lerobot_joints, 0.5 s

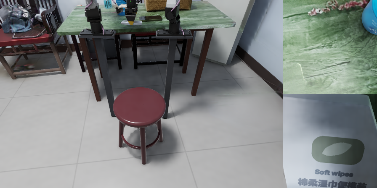R joints 71 92 56 -52 0 -18, 88 25 56, 1 3 -100, 100 -1 0, 48. L joints 12 77 97 -82 7 11, 280 268 314, 47 -2 -88, -2 -100 1, 94. Camera -982 -116 427, 73 7 -68, 7 -100 -2
{"right_j1.pos": 70.9, "right_j2.pos": 92.4, "right_j3.pos": 55.9, "right_j4.pos": -51.9, "right_j5.pos": -0.2, "right_j6.pos": -18.5, "right_grip.pos": 51, "left_j1.pos": 11.9, "left_j2.pos": 77.2, "left_j3.pos": 97.0, "left_j4.pos": -82.3, "left_j5.pos": 6.6, "left_j6.pos": 11.0, "left_grip.pos": 100}

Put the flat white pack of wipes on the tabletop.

{"right_j1.pos": 60.0, "right_j2.pos": 102.0, "right_j3.pos": 76.0, "right_j4.pos": -64.5, "right_j5.pos": 0.2, "right_j6.pos": -34.7, "right_grip.pos": 35, "left_j1.pos": 11.9, "left_j2.pos": 77.2, "left_j3.pos": 97.0, "left_j4.pos": -82.3, "left_j5.pos": 6.6, "left_j6.pos": 11.0, "left_grip.pos": 100}
